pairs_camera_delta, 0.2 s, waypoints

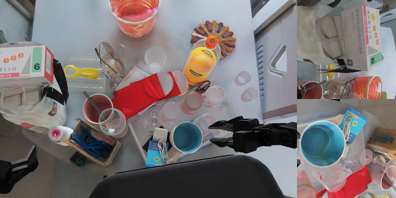R 196 101 755, -66 8 75, -10 -99 2, 29. L -326 105 634, 9 -63 77, 99 11 -3, 107. Camera 898, 0 -23 -97

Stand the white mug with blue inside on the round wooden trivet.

R: position x=-6 y=+10 z=+2 rotation rx=+0.1 ry=+0.1 rz=-4.2 grip=-1
